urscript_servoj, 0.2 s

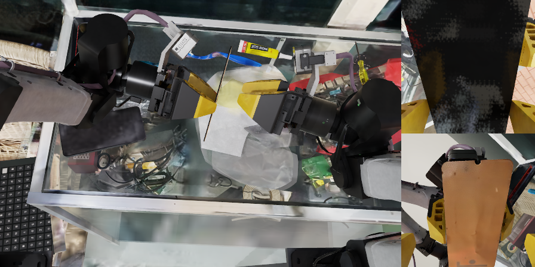R joints 10 85 15 66 -60 48, 265 -117 170, 34 94 -2, 58 -23 -78, 94. L joints -34 117 53 55 72 -44, 263 -58 146, -28 -96 -5, -60 13 79, 67. Camera 2 1 707, 34 -7 -94, -2 -100 7
servoj([0.1707, 1.4837, 0.2669, 1.1543, -1.0521, 0.8423]) # right
rq_move(0) # right
servoj([-0.5936, 2.0375, 0.9225, 0.9646, 1.2567, -0.7679]) # left
rq_move(72) # left

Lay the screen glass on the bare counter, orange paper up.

servoj([0.1729, 1.4798, 0.2739, 1.1540, -1.0549, 0.8462]) # right
servoj([-0.5990, 2.0303, 0.9382, 0.9668, 1.2803, -0.7764]) # left
rq_move(87) # left
